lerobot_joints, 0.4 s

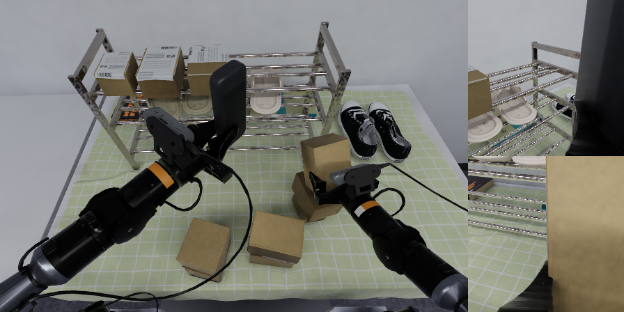R joints 16 60 -25 0 -11 0, 318 -209 220, 90 25 -36, 27 -96 1, 81. L joints -44 66 -58 0 -4 0, 293 33 416, 73 -68 -1, -68 -73 1, 24. Camera -5 7 749, 58 3 -82, 0 -100 -3
{"right_j1.pos": 15.9, "right_j2.pos": 60.3, "right_j3.pos": -24.7, "right_j4.pos": 0.2, "right_j5.pos": -11.5, "right_j6.pos": 0.1, "right_grip.pos": 81, "left_j1.pos": -44.4, "left_j2.pos": 65.7, "left_j3.pos": -57.9, "left_j4.pos": 0.1, "left_j5.pos": -4.4, "left_j6.pos": -0.2, "left_grip.pos": 24}

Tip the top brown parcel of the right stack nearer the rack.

{"right_j1.pos": 16.1, "right_j2.pos": 72.3, "right_j3.pos": -13.2, "right_j4.pos": -1.4, "right_j5.pos": -52.3, "right_j6.pos": 1.5, "right_grip.pos": 79, "left_j1.pos": -44.4, "left_j2.pos": 65.7, "left_j3.pos": -57.9, "left_j4.pos": 0.1, "left_j5.pos": -4.4, "left_j6.pos": -0.2, "left_grip.pos": 0}
